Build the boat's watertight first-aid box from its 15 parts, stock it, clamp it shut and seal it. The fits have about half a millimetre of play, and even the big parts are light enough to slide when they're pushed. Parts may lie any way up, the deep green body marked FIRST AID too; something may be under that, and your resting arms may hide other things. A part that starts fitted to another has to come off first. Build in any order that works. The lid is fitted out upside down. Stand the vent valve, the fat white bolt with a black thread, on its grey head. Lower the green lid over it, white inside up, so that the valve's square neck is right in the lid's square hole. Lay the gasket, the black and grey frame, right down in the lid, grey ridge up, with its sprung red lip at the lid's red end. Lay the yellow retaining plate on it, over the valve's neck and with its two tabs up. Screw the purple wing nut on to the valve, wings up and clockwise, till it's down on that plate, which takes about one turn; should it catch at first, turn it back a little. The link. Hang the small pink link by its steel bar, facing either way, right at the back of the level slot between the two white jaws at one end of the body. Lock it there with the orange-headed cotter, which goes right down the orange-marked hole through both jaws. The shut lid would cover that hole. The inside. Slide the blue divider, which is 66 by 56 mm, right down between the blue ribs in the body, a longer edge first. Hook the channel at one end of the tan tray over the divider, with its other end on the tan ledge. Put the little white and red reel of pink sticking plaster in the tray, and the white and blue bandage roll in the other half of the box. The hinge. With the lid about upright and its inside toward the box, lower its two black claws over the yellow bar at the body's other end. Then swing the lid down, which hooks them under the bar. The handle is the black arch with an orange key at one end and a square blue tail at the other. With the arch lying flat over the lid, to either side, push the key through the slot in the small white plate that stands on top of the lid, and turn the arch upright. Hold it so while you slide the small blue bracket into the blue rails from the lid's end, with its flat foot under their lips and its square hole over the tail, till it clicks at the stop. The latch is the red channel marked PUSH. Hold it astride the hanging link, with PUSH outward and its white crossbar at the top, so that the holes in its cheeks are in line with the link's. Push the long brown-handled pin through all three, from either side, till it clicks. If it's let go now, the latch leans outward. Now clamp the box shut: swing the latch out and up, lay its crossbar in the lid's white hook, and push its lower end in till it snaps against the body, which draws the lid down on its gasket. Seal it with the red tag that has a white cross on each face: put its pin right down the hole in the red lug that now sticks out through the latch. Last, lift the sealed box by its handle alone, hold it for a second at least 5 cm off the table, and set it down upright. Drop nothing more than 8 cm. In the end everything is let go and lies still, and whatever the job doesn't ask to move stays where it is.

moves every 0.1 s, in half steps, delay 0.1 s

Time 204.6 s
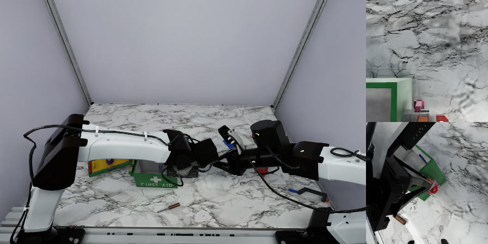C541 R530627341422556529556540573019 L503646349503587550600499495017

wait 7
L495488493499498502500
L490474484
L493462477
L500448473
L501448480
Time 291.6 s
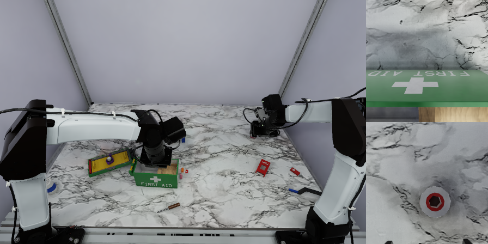C541 R594655404498587549600501502052 L481645353502597525600500493027

R514496509
R509498504
R504500502
hold
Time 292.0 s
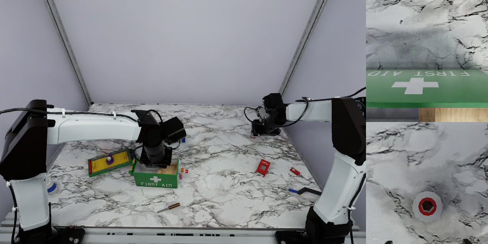C541 R595654405500587549600499501052 L481645353502597525600500493027

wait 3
R498512513502498501500
R498524523504498502500
R499524521
R497524525505498503500
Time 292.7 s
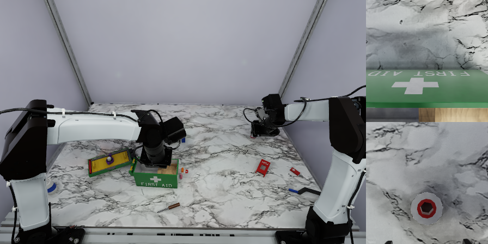C541 R596657406501588547600498502052 L481645353502597525600500493027

R496516527507498503500
R496508527509498504500
R496508527509498504500
R495506524509500504500
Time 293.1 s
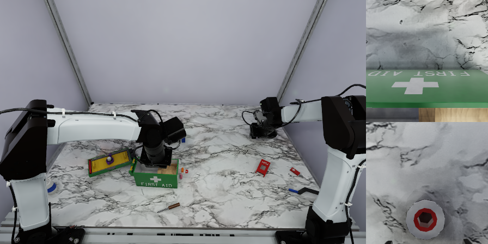C541 R596661407501588547600498502052 L481645353502597525600500493027

R494506526509500504500
R494508526507498503500
R493508523507498503500
R494508522507498503500
